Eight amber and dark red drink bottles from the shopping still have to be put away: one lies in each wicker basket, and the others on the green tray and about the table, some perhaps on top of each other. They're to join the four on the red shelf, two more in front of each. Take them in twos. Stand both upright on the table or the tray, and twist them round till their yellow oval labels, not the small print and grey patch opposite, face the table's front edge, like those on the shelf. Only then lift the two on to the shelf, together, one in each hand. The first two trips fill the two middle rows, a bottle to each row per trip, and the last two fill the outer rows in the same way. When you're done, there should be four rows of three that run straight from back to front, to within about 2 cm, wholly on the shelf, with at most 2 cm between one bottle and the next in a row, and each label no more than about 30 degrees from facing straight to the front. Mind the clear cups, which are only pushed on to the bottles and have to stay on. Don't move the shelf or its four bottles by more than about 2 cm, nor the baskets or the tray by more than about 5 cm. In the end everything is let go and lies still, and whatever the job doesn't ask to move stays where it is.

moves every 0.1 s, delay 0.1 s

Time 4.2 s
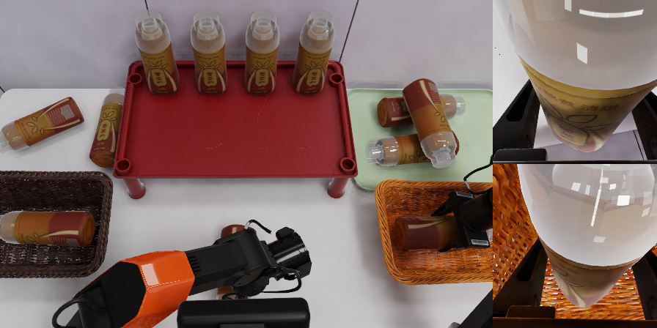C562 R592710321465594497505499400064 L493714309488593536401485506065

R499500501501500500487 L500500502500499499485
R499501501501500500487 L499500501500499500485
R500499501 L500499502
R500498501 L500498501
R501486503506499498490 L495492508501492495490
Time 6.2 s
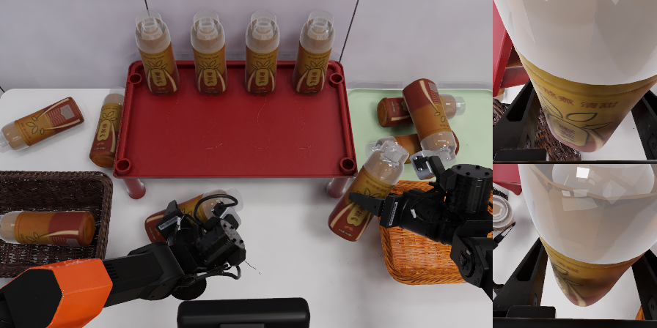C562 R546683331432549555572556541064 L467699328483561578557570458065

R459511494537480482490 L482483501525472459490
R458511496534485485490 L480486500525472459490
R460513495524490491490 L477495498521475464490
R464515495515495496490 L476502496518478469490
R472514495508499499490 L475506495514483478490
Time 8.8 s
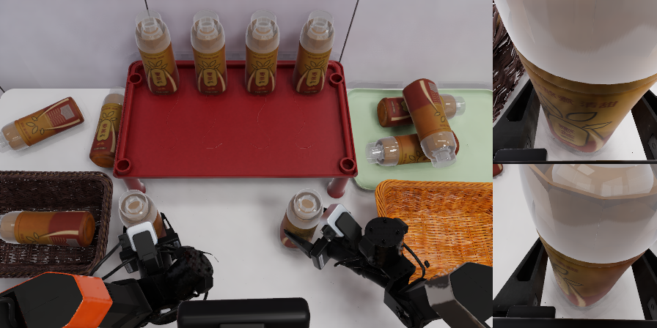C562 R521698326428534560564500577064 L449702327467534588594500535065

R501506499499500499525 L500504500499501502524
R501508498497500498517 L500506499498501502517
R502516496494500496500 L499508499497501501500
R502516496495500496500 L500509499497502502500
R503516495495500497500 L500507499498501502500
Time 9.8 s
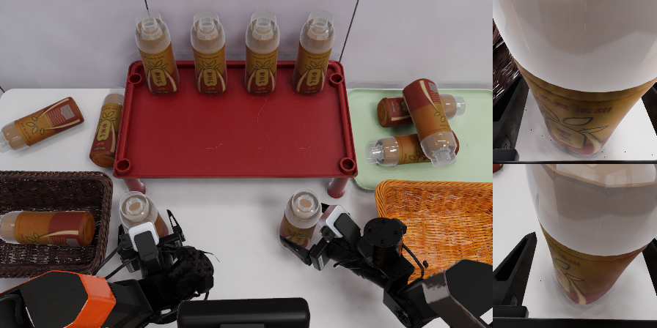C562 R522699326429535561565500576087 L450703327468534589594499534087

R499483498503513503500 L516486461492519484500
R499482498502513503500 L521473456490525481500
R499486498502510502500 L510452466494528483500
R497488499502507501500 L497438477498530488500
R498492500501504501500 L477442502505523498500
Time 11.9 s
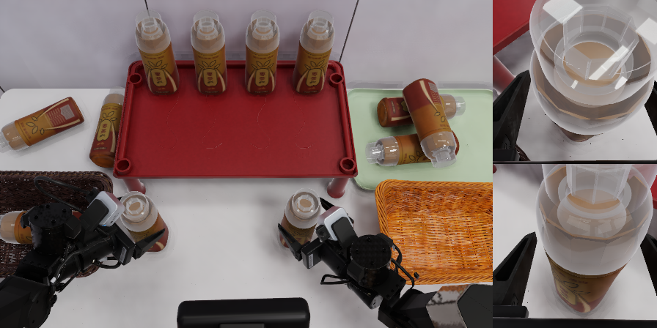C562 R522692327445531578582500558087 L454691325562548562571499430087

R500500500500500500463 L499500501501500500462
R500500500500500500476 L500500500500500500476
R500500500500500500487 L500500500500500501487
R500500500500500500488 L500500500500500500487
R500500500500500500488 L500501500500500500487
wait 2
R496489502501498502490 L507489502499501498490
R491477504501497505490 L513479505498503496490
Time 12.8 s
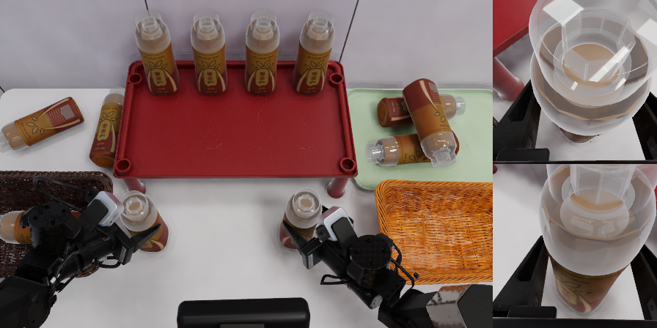C562 R522692327445531577582500558063 L454691326562547562571499430063

R484454505501493510490 L523459509497505494490
R480430507503491515490 L531439512498507491490
R481404511507492518490 L535418516501506488490
R485394512508493519490 L534412515500505487490
R492414534510499509490 L529426529503502493490
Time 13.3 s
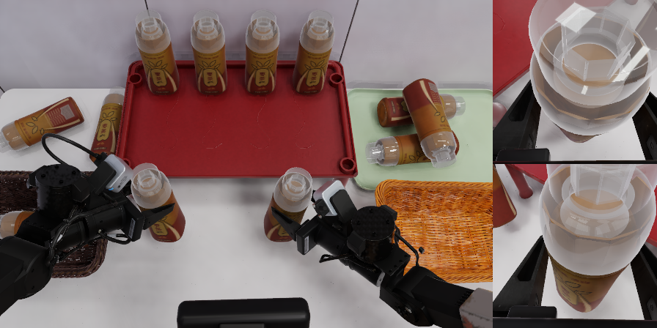C562 R514674328432530567573514567063 L464673330569549552567482428063

R498436556512505500490 L525440547507499498490
R501465572508508494490 L520466566508495504490
R500485577504507493490 L518484575508493508490
R499493578503505493490 L518495577508493508490
R498493576504503494490 L520496576508493506490
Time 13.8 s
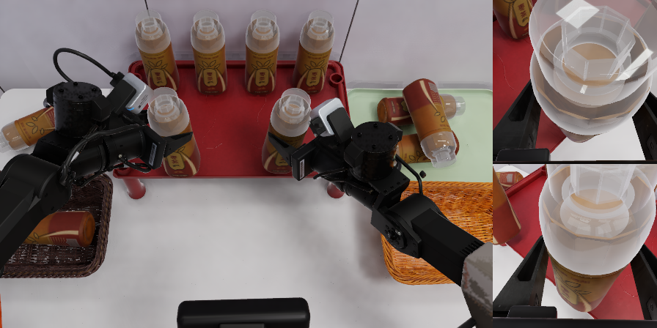C562 R513656355439529574578505562063 L471655355562549561573491432063

R488500563503500497490 L525505564506495503490
R479508552502498499490 L530514554505498502490
R476513535501496500490 L530518536
R477510524502496501490 L526513526502501499490
R486498512503497502490 L515499513503500498490
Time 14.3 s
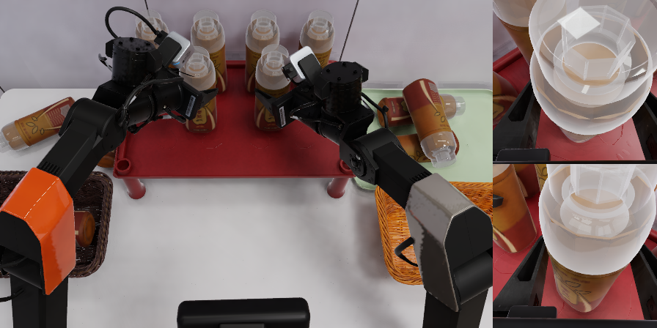C562 R507663379441535573578501562063 L480662380554552566578499437063

R493489505504498502490 L508494504503500498490
R497488501504499502490 L504494500
R498488500504499502490 L503494500
R498488501504499502490 L503494500
R498488500504499502490 L503494500
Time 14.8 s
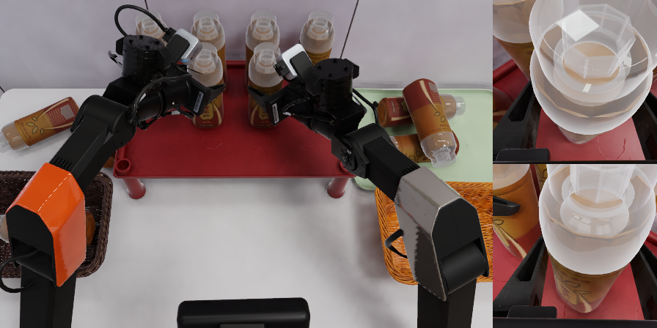C562 R505664381440534572577501563063 L482663382554550567578500437063

R499489500503500501490 L503494499
R499489500503500501490 L502494500
R499490500503500501490 L501494500
R500491500 L500495500
R500493500 L500495499
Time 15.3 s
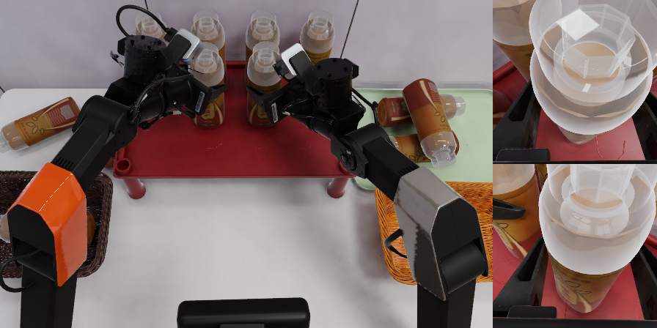C562 R505663381439533572577501564063 L483663382554550567578500437063

R500496500 L500495499
R500498500 L500495499
L500495499
L500495499
R500504506501503501490 L500499505502503498490
R501509512501506501490 L500504511503506496490
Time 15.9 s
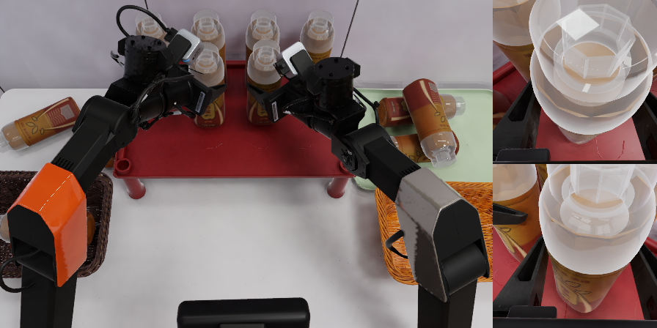C562 R505661382440531574577500563063 L483663382556549567577499436063

R500514509500504500490 L498508512502503497490
R499519503 L493513510
R499514501498500500517 L496509504499499501516
R499507501499500500517 L497508502499499502516
R500507499498500499512 L497510502498499502512
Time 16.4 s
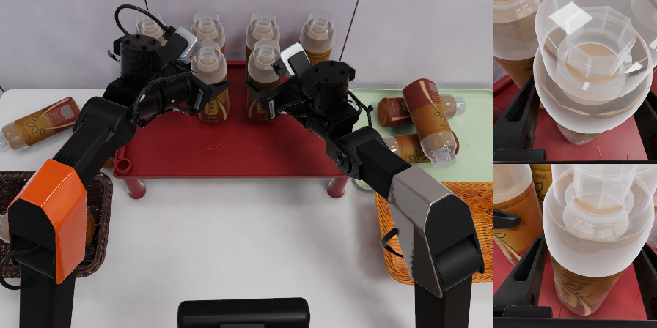C562 R505661385442526578580498560073 L484661384561543566574499433071

R500523499493500497500 L497519502495499503500
R499529500492500497500 L497523502494499503500
R500530500492500497500 L498524503494499503500
R500523500494500497500 L498520503495499502500
R500516500496500498500 L498515502497499502500
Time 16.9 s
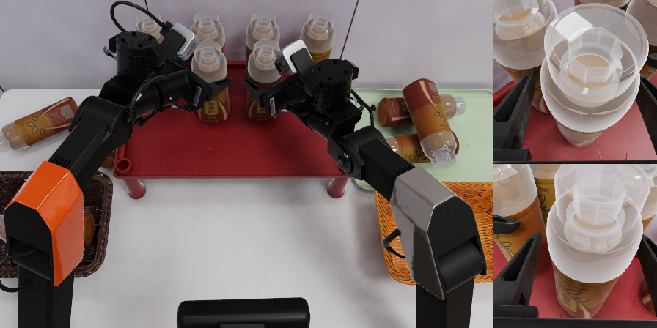C562 R505661384442526577580499560079 L484660384561542567574500433078

R500507500 L498507501
R508505490495500494500 L487503488491498499500
R515506480492500489500 L476504476482496497500
R532503472490503484500 L457505466474490495500
R545498469489506480500 L444502461471484494500
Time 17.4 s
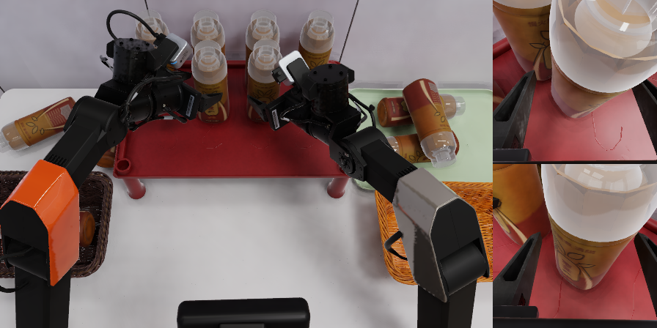C562 R508669379447543573580496560079 L478668379558555560577485439078

R559496483490514480500 L435503458469479494500
R567494501494521482500 L434503459470476494500
R569498509496523483500 L435504459471474494500
R567504509495522483500 L437506458471472495500
R567505508495521482500 L440510457470469495500
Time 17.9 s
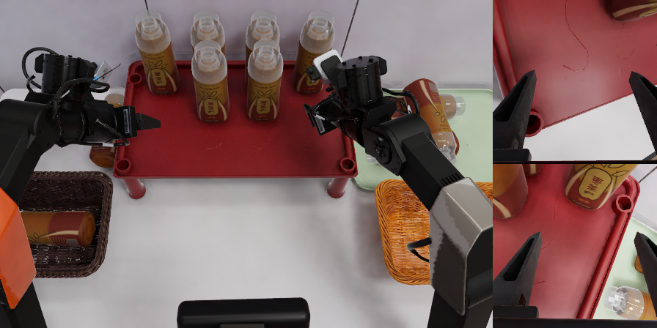C562 R538669376488564576590474536079 L448673359546578543588453492078

R568504507495520482500 L442514457470468495500
R567511504493519481500 L444518456470466496500
R567518502491518480500 L445519455469464496500
R559527500489515481500 L447519454469462497500
R552532499488513484500 L447520455468461498500
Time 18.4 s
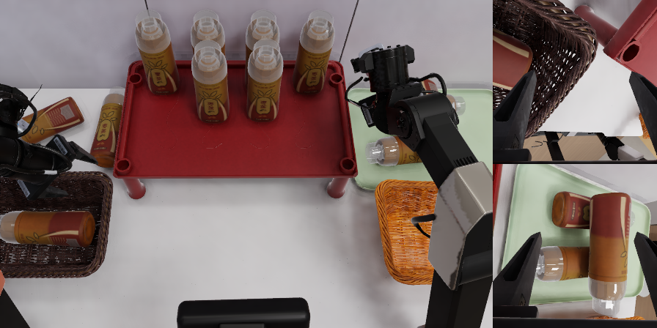C562 R571674379535567565584446510079 L422682336535592519565461565078

R539528498490510488500 L451521465471461498500
R531523498491508491500 L453522476475461498500
R516513499495504495500 L463523493482469497500
R507506500498502498500 L472521504487476496500
L486514506493488497500
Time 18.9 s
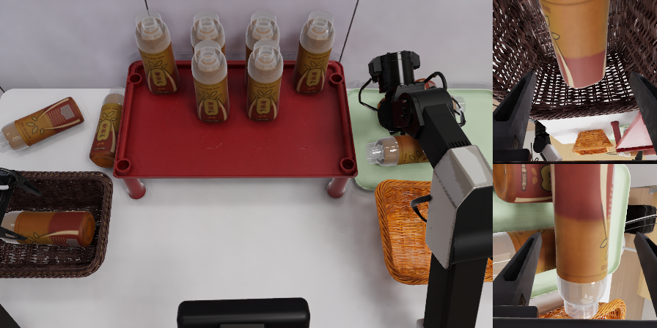C562 R587684378555567551575434507079 L401691323534594502510494599078

L495507503497496499500
L501502501
hold
hold
hold
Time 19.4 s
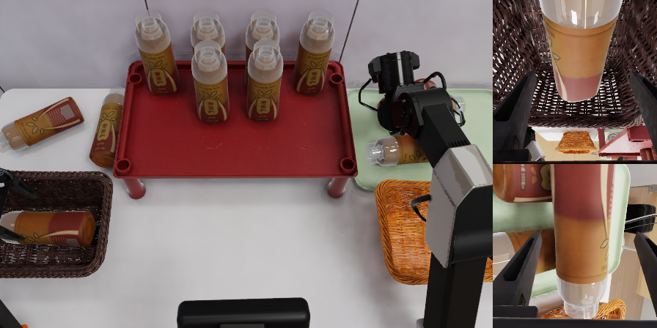C562 R587684378555567550574434507079 L398694324536593499502500600078

R507507502 L503511499499500499500
R514516505 L505522498
R521525505 L508532497
R522529505 L509535497499501499500
R518524503 L508528497
R513519502 L506521497
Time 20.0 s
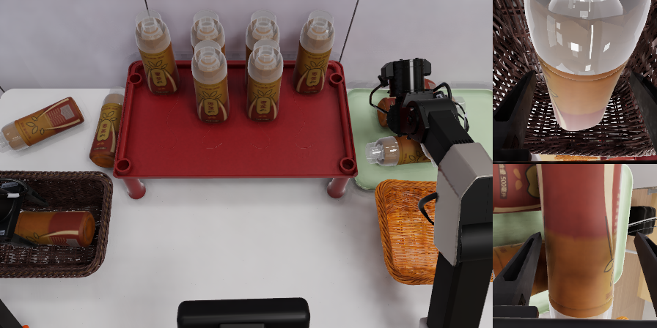C562 R594691382555566551574433506079 L400706324536593498502501600078

R506510501498499500471 L503511499500501500472
R502505500498499500471 L502504499500501500472
R502502499499500500483 L502501501500500500483
R502502499500501500487 L502500501500500500487
R502502499500501500487 L501500501501501500487
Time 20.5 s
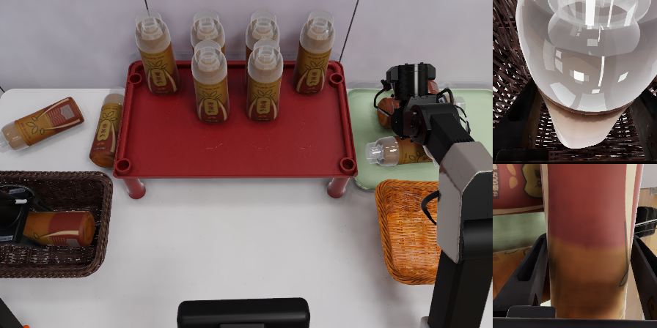C562 R596695382555566551574433507064 L401710323537593498502501600063

R502501499499500500487 L501500500501501500487
R502500499 L501499501
R502499500 L501498501
R493485502500495495490 L498486502505502504490
R484472505501490490490 L495474502509503507490
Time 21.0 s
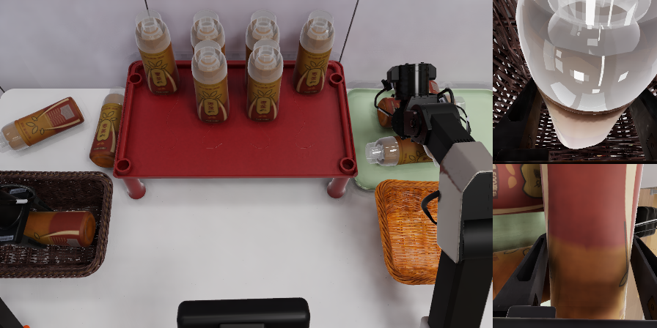C562 R596695382555566551574433508064 L401710323536593498503501600063

R472466486495486483490 L492448505520506513490
R462461467491483478490 L492427507528508516490
R462452450485479474490 L510413509538516511490
R467446443482476472490 L528410509543524505490
R472440441483475472490 L552432505538534496490
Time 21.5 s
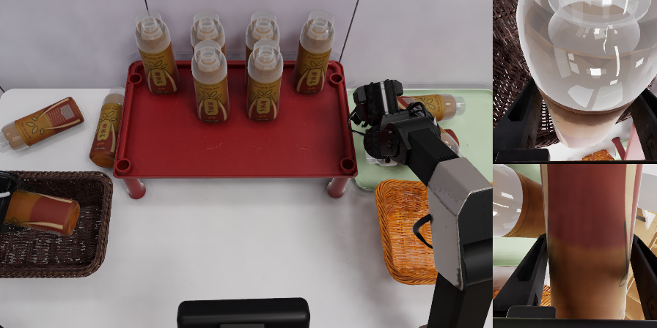C562 R585687367563558551536420548064 L401686327521594527524468592063

R473439440485474472490 L566453503532542492490
R471444440487471473490 L571480498524546491490
R469449439488469474490 L568495496521547493490
R457466444489464479490 L564504494522547494490
R446482450488459484490 L562507493523547493490
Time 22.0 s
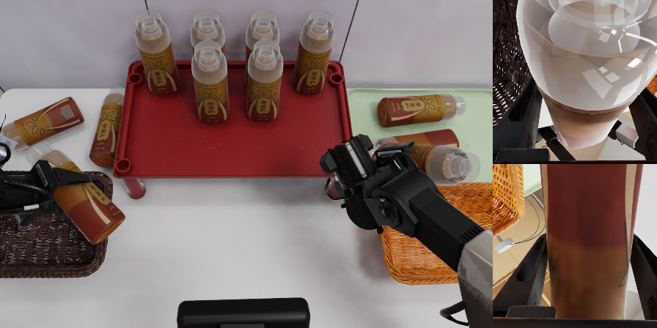C562 R570668339560546565463444574064 L431673328559572537567431528063

R444519469487466482490 L556511492527545494490
R449547485487475477490 L553513492530544494490
R462561497488484474490 L550514489533542494490
R471563500489489475490 L549513488534542492490
R481546501494493482490 L548514487536540490490
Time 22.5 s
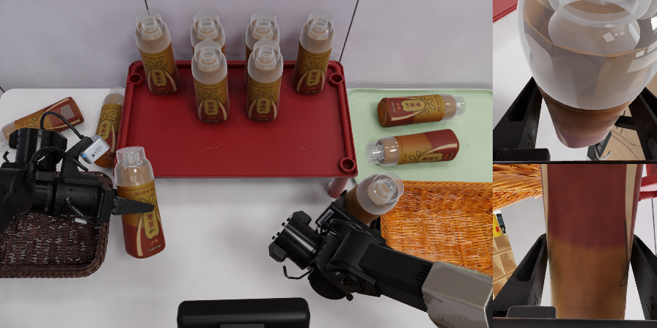C562 R548685327544546577418484555064 L457680325583554512549438439063

R484534501496494487490 L547516488537538488490
R490515501499496493490 L542520490534534487490
R494502501502498498490 L538521493530529486490
R497495501503499500490 L529522500521520488490
R497493501503499501490 L522522503514514491490
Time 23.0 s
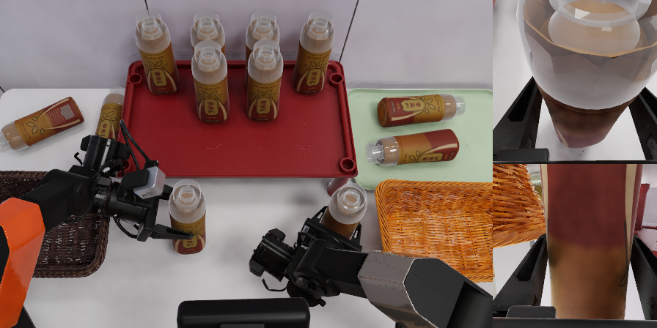C562 R544698327546544577414501551064 L477690321591540489493488401063

R497493501 L511512503507507494490
R498493501503499501490 L505501502501503497490
R498494501 L501493501500501497490
R499496500 L501492501501500497490
L501492501502500497490
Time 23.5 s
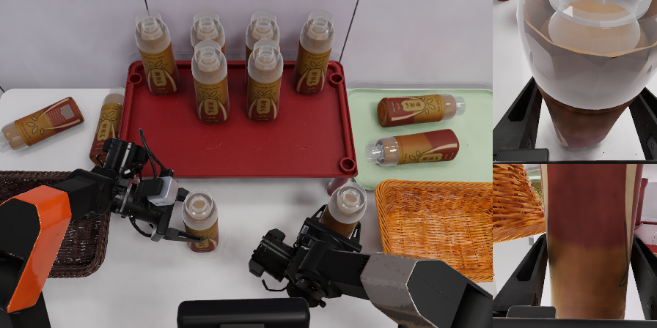C562 R544697327545543578413500550064 L481696322591537484484496401063

L500492500502501497490
L500492500502501498490
L500494501
L500497501
hold
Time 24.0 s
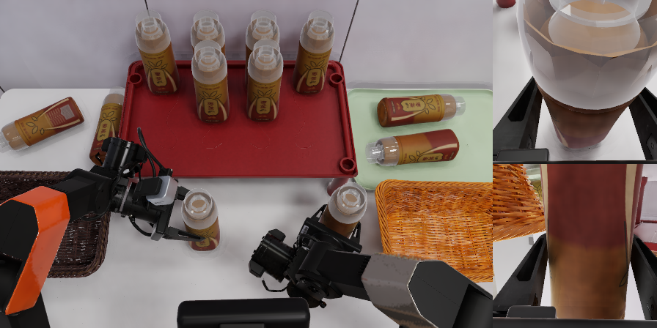C562 R544696327545543578413500550064 L481694322592536484483498401063

hold
hold
R500506499 L499503501
R500512497 L499506501501500498490
R501513497 L499509501
R501511498 L498510500
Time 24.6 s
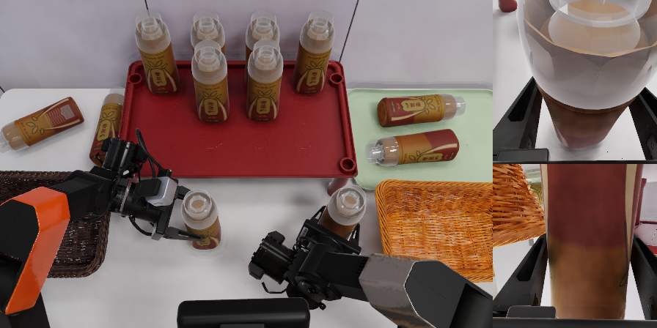C562 R544698327544543579413499549064 L481695322593534484483500401063

R500506500500501499525 L499507500498500501525
R501504500500501499525 L499504501499500501525
R500506499498500500517 L498506501499499502518
R500508498497500500500 L498510500497499503500
R500508498497500500500 L498511500497499503500
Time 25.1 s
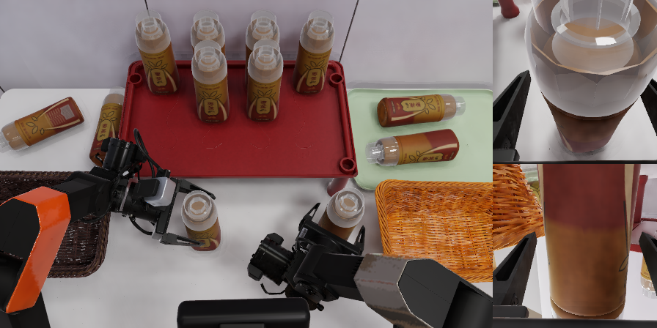C562 R543698327545540580414498550087 L482694322593532484482503402087

R501508497497500499500 L498511500497499504500
R501507498 L498509500498499503500
R500505499 L499506500
R500503499 L499503501
R496497494493498506500 L496500502500495501500
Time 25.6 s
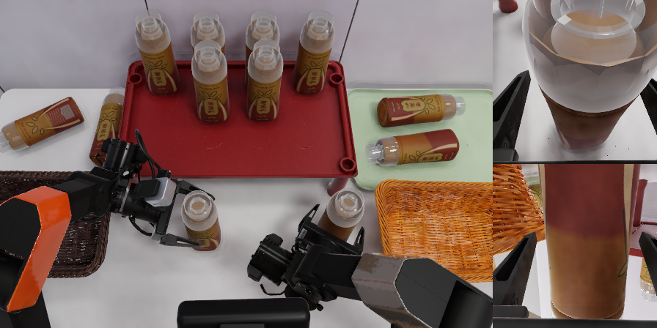C562 R543699327545541579414499550087 L481695322593533484483501402088

R492492489487496512500 L493498503500490500500
R488478486483496520500 L487494501501484500500
R487470483479496527500 L483488500503479500500
R488461483480496531500 L482485495503472502500
R491455483481497533500 L483484491503467503500
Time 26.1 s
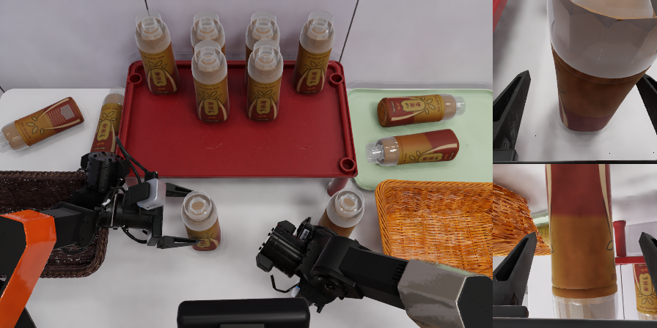C562 R538696319524575561411491545087 L476696325593537509511496401088

R495445490485499536500 L491483485504469504500
R500437498489502538500 L498483483503471504500
R517439512494510535500 L505484483501477503500
R532446522495517530500 L510485485501483502500
R540477531488521525500 L510489488501488502500
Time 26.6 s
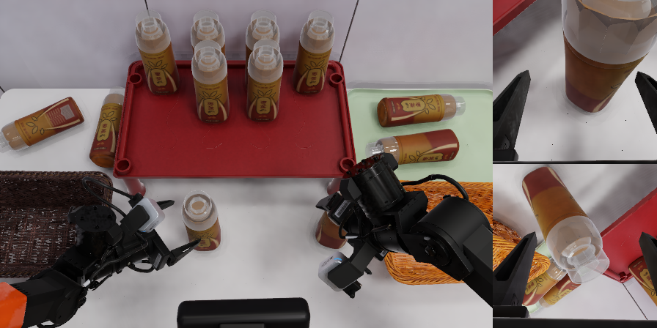C562 R538672316473589537430455555087 L471693322569546555563499422088

R541505536481522522500 L509493490500491501500
R526533527470516522500 L507495494499496500500
R510546517465509526500 L505497495
R493547504463503528500 L502498498
R485543496463501528500 L501498498
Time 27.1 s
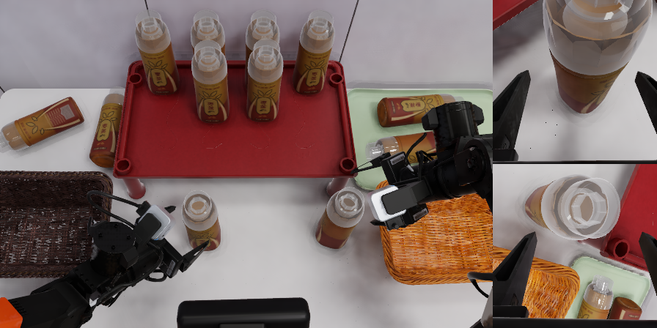C562 R547676326441580511466463586087 L474692320561548563572500430088

R481535493467500524500 L501499498
R482530493471501521500 L501499498
R486522495478501515500 L501499499
R490516495483501511500
R495509498491501505500
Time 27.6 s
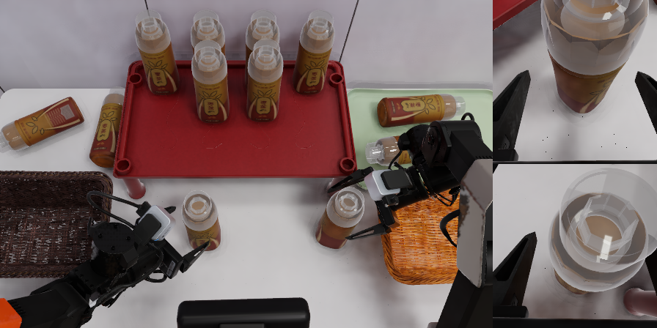C562 R539688323416550480474495596087 L474692320561548562571500430088

R499505499496500501500
hold
hold
hold
hold
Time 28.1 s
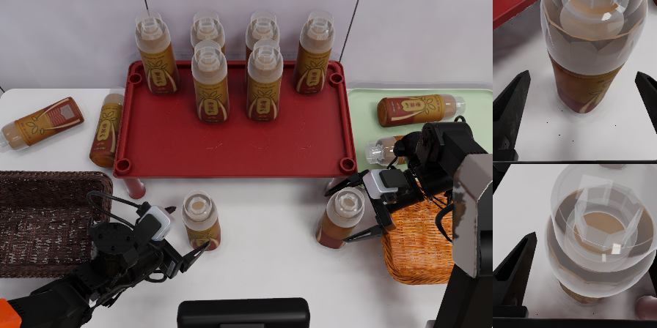C562 R538690323415547477474500597087 L474692320561548562571500430088

R502500502
R503500503
R502500503500500500463
R501501502500500500463
R501501501500500500476
R501501501500500500488
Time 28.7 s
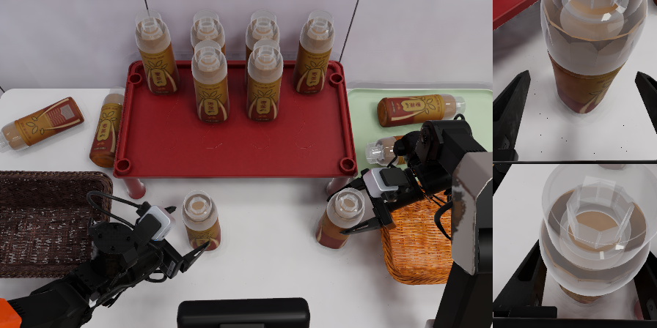C562 R538690323414546477474500596063 L474692320561548562571500430088

R501501501500500500488
R501501501501500499488
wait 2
R500500501500506500490
R500500501500511500490
R501499501502516501490
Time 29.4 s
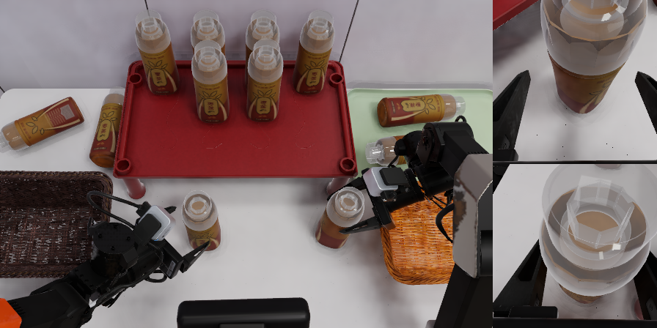C562 R538690324413546481479501598062 L474692320561548562571500430088

R501498500502518501490
R501498498502518500490
R501498497502518499490
R501497496502518499490
R501497495502518500490
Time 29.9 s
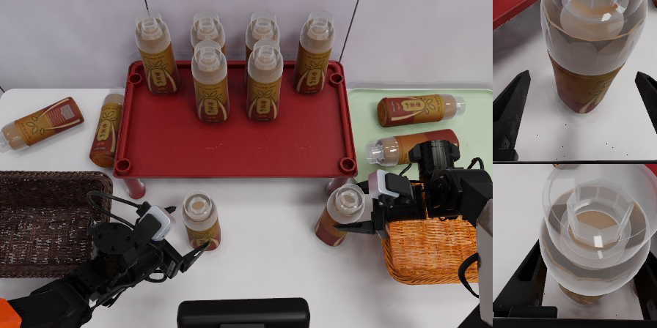C562 R538690327411545510512501599062 L474692320561548562571500430088

R501496495502520501490
R500495495502521501490
R500496494502525501490
R500497494502529500490
R499499493501526499490
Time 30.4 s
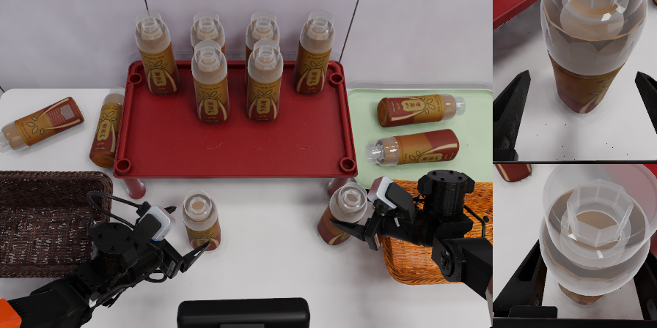C562 R540690329424545547553501585062 L474692320561548562571500430088

R497500493501521498490
R497500495500514499490
R496501495500508499490
R497501496499504500527
R497501496499500500527
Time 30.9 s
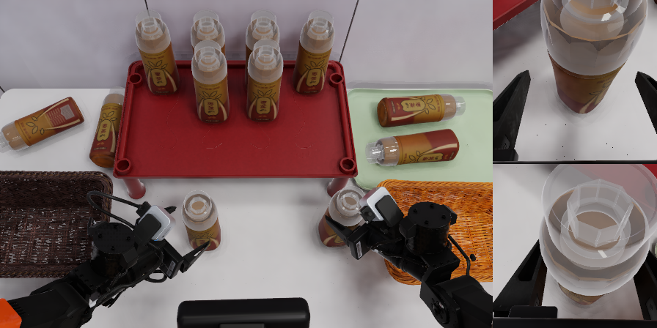C562 R540690328443546568577499564066 L474692320561548562571500430088

R498500497500499501518
R498500498
R498501498
R499501498
R499501498
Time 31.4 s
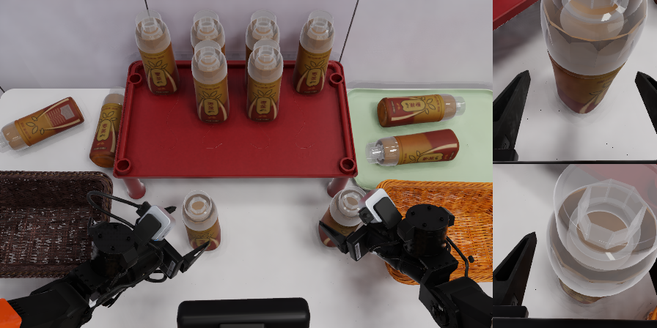C562 R540690328444546568577499564088 L474692320561548562571500430088

R499501498
hold
R499499499500494500500
R499498499500490500500
R502499502500495499500
